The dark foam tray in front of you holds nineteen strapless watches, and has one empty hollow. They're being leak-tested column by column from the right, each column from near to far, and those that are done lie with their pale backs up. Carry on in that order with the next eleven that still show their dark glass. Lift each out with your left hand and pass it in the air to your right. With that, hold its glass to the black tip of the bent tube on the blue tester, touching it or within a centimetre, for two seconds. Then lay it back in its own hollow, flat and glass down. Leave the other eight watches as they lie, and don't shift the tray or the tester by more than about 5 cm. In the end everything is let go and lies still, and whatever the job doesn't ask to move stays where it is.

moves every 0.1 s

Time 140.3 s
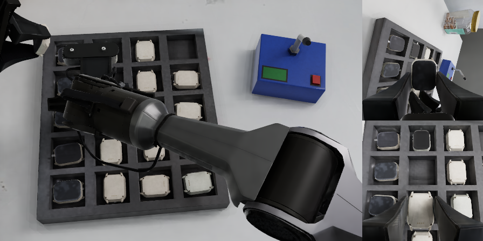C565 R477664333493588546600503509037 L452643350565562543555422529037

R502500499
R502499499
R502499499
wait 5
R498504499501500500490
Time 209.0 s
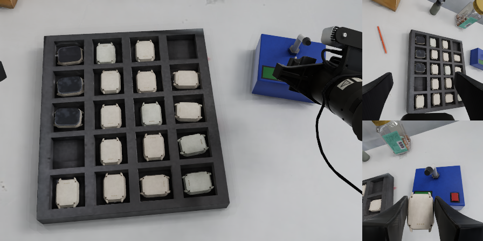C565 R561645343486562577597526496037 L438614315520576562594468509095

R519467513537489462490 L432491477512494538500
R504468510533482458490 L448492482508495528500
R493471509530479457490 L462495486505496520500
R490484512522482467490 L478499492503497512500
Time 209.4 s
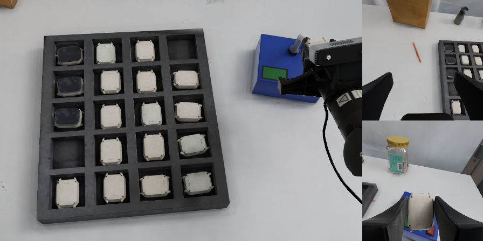C565 R563636347492536593597481516037 L423610309496571571599495511095

R492499515515487478490 L488502496501498506500
R495507514508493489490 L493503499500498503500
R499509513504497494490 L495502500
R501505508503498498490 L495502500
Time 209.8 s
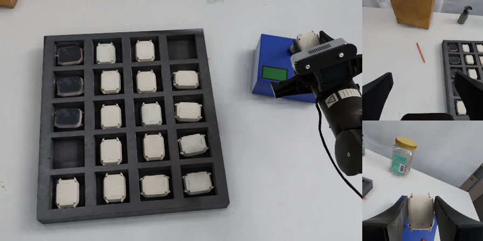C565 R561640352489531594592467522037 L421610308493570571599498512095

R501499505503499499490 L495502500
R500494503504499499490 L497502500
R499494502503499499490 L498501500
R499494501503499499490
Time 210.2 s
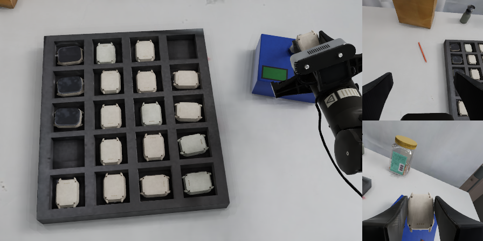C565 R562640352488531594592467522037 L420611308491571570599499513095

R500494501
R500495501
R500497501
R500498501
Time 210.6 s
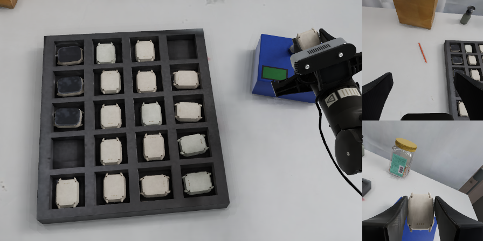C565 R561639353488529595591466522037 L420611308491570571599499513095

hold
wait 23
R499495495
R498490490
R482483485497496505490
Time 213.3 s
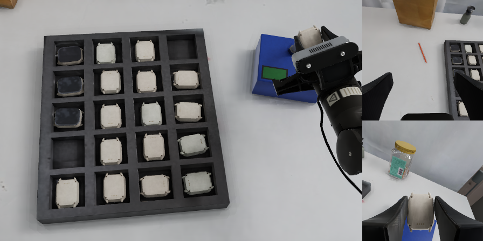C565 R561636352487528595591465522037 L420611308491570571599499513095

R465479482493493510490
R440484488485488516490
R423487496480485520490
R414494497477484517490
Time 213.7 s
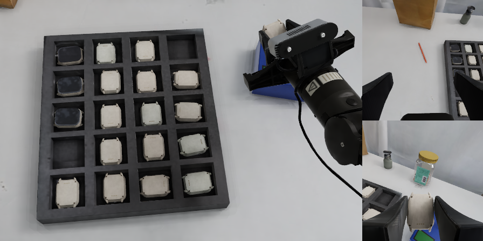C565 R541630350469536588591484538037 L420611308491570571599499513095

R411499495476483511490
R412508489477482501490
R415511484479481495490
R420514478480483492490
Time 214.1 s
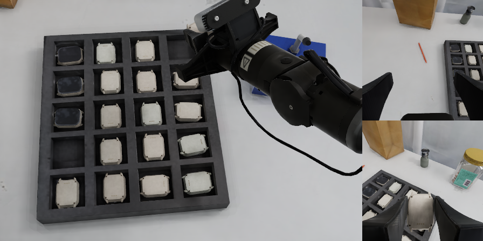C565 R511630348451553569581498558037 L420611308491570571599499513095

R424515474480485492490
R429518469477492494490
R433520467475497495490
R438523464475506494490
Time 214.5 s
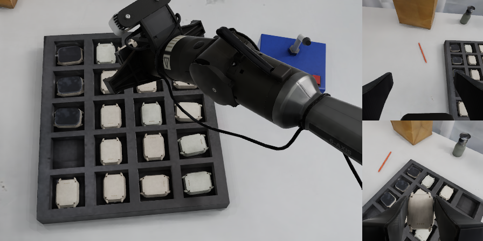C565 R485635339449570550575508566037 L420611308491570571599499513095

R442525462476511492490
R448528460480518491490
R454529460483523490490
R463533460489530490490
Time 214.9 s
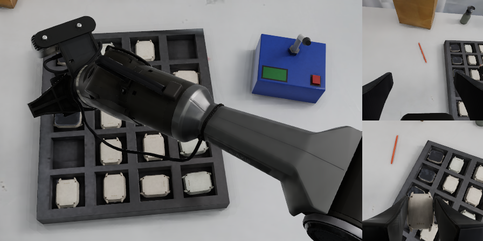C565 R466644327464583542586513549037 L420611308491570571599499513095

R470535460493535490490
R487540467499535490490
R501544474502533490490
R509536485503522492490
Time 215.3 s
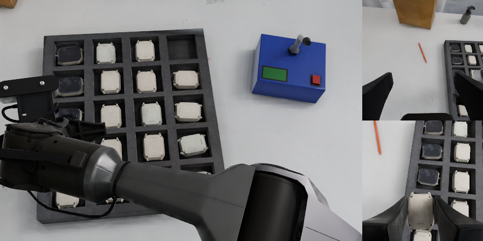C565 R458659315487587548598505517037 L420611308491570571599499513095

R510527495502513495490
R508512500501506497490
R507503500501503498490
R507501499
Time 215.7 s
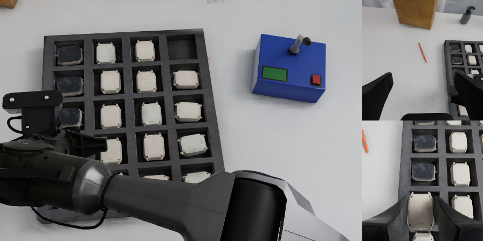C565 R459663315492586550599503510037 L420611308491570571599499513095

R506501499
R506500499
R505499499
R505499499
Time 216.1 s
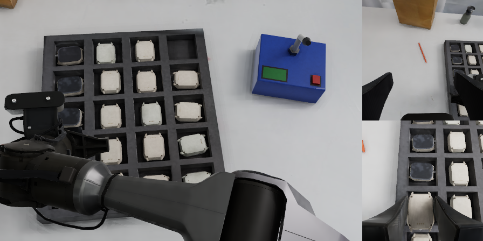C565 R460664315493586550600502510037 L420611308491570571599499513095

R503498499
R502498498
R501497499
R501497499
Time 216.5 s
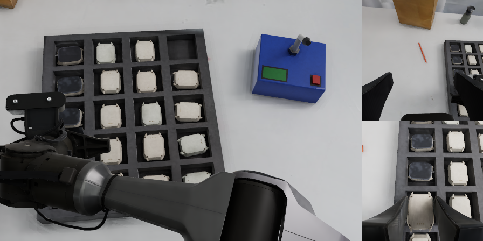C565 R460664315493586551600502510037 L420611308491570571599499513095

R500498499
R501499500
R501499500
hold
hold
